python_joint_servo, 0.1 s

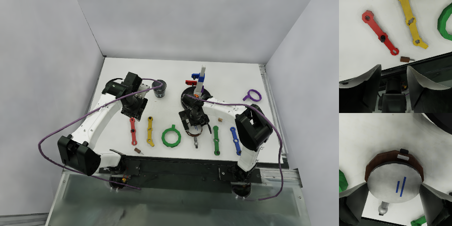R joints 44 107 71 -45 3 19, 242 -75 32, 15 7 -99, 40 -92 0, 83. L joints -20 74 72 -73 0 -1, 210 229 183, 24 -9 -97, -32 -95 1, 41. Camera -159 42 930, 47 3 -88, 6 -100 0
right.servo_j([0.763, 1.867, 1.234, -0.785, 0.049, 0.336])
right.gripper.move(0.083)
left.servo_j([-0.357, 1.294, 1.249, -1.266, 0.007, -0.016])
left.gripper.move(0.041)

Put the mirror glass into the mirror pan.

right.servo_j([0.762, 1.875, 1.232, -0.775, 0.043, 0.331])
right.gripper.move(0.043)
left.gripper.move(0.042)
